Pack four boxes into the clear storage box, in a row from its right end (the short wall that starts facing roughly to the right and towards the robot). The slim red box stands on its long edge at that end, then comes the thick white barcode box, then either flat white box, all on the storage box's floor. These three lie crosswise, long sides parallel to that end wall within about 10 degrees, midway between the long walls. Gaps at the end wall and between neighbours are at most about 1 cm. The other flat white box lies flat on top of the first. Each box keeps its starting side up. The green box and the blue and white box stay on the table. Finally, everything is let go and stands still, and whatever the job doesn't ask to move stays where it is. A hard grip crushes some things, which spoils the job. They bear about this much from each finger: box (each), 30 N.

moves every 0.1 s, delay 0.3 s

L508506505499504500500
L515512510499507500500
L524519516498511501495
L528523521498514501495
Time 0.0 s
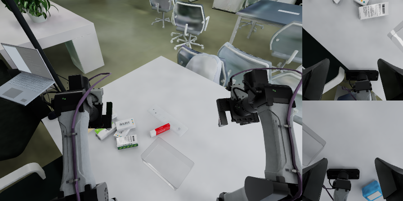C545 R578632345497590544600500507087 L441632340497589545600502504087

L525519522500512501500
L524521524500512502495
L525522525500513502495
L524521524500513502500
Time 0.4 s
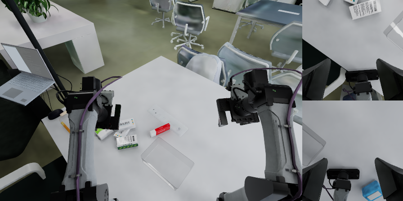C545 R578632345497590544600500507087 L449638343503591542600501491083

L525522525500514503500
L526522525500515503500
L525521524500514503500
L526523524500514503494
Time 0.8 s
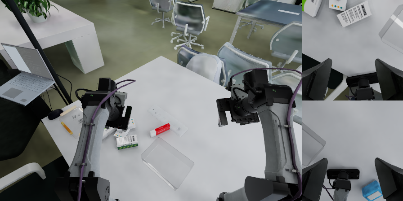C545 R578632345497590544600500507087 L458645349508592539598501478078

L527524524500515503494
L526523522500515503495
L526524523500515503495
L527524523499515503495
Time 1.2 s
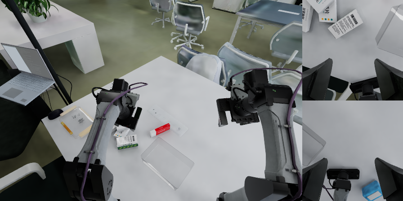C545 R578632345497590544600500507087 L467652355512593536593502464075

L526523522499515503500
L528522523500516503500
L530518526502516502500
L529513527504515501500
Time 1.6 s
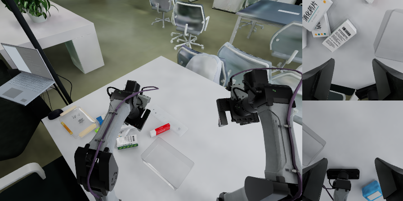C545 R578632345497590544600500507087 L476660361514594531587503450068

L530514528503516501494
L531516527502516501494
L530515525502516501495
L532517523501517501495
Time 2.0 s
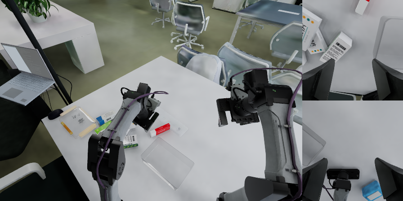C545 R578632345497590544600500507087 L485668366516595526578504438067

L533518523501517501495
L531517523501516501500
L528516519501515501500
L524513515500513500500
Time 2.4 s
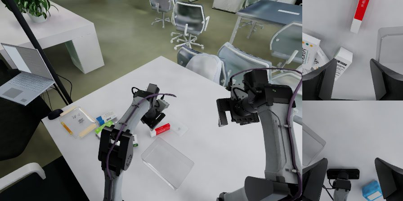C545 R578632345497590544600500507087 L494675373517596523568506427059

L521510513500511500500
L518508511500510500500
L515508506499509500500
L512507502498508500500
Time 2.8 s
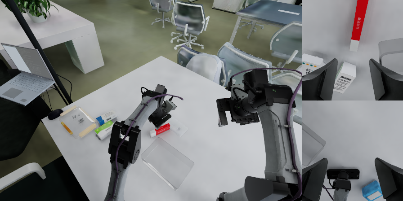C545 R578632345497590544600500507087 L502681379518596522558508419058

L511507501498507500495
L511506501497506500495
L511507501497506500500
L511507500497506500500
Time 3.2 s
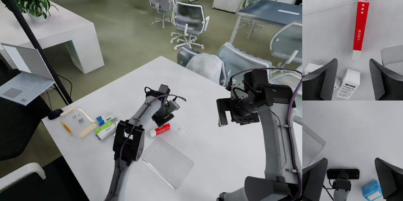C545 R578632345497590544600500507087 L505683382519596522552510415057

L508507497496505500500
L506505495496504500500
L505504494496503500500
L504503493496503500500
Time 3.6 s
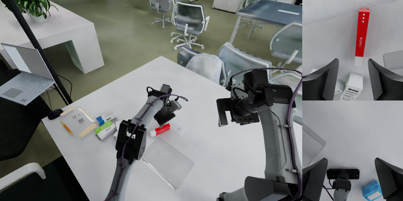C545 R578632345497590544600500507087 L508684384519595523549511414053

L504503493496503500500
L503503493496503500500
L503503493496502500500
L501503495497501500500
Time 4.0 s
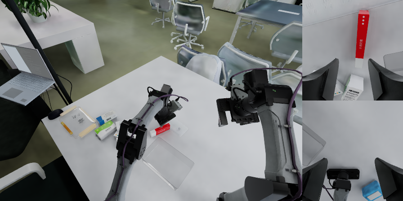C545 R578632345497590544600500507087 L508684385519595523548511413053

L501502497
hold
hold
hold
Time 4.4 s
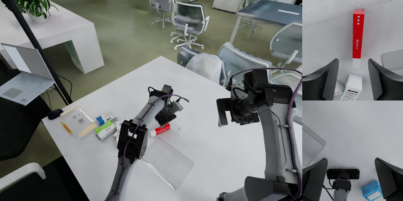C545 R578632345497590544600500507087 L509685383520596520546509412053

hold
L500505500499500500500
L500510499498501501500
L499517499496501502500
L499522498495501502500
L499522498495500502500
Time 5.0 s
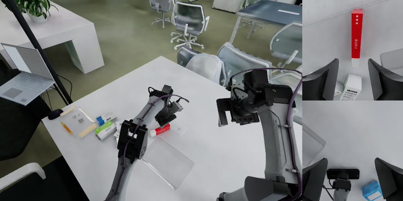C545 R578632345497590544600500507087 L509686383520596519546508412053

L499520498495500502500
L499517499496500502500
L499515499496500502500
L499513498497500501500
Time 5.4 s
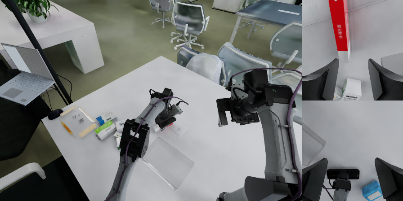C545 R578632345497590544600500507087 L509692382518597514545504411053

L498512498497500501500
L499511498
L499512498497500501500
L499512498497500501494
